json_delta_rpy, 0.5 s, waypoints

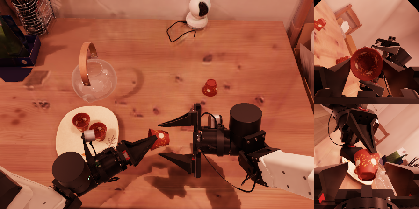R 306 -19 176, 13 98 -15, 70 2 72, 66. L 306 13 172, 54 -84 5, -40 -20 89, 51. Camera -12 -10 769, 58 1 -82, 0 -100 -1

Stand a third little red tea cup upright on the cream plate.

{"right": {"position": {"x": 9.5, "y": -26.8, "z": -3.5}, "rotation": {"roll": -4.2, "pitch": -1.6, "yaw": 1.5}, "grip": 0.80}, "left": {"position": {"x": 1.4, "y": 17.9, "z": -3.5}, "rotation": {"roll": 3.9, "pitch": 0.9, "yaw": 0.2}, "grip": 0.43}}
